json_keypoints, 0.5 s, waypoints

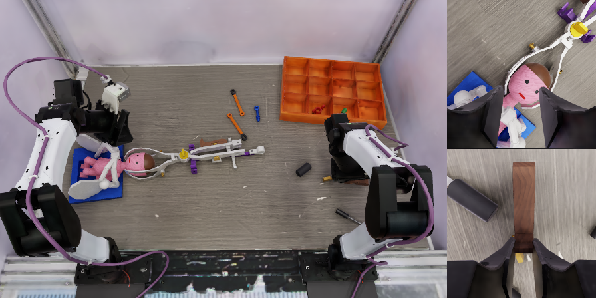R 249 -353 52, -2 -48 -87, -99 14 -5, 20. L 343 278 169, 47 -50 -73, -62 -77 12, 41. Camera -162 -9 962, 49 1 -87, -1 -100 -2
{"right": {"points": [251.8, -295.3, 156.8, 269.1, -356.2, 52.9, 229.9, -350.7, 50.7]}, "left": {"points": [285.9, 337.8, 256.3, 323.7, 254.5, 172.9, 361.6, 301.4, 165.4]}}

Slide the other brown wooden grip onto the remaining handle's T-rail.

{"right": {"points": [270.7, -223.0, 197.6, 316.3, -260.8, 92.8, 297.3, -264.0, 87.6]}, "left": {"points": [299.2, 274.5, 287.3, 310.6, 188.1, 199.5, 334.8, 238.1, 174.5]}}
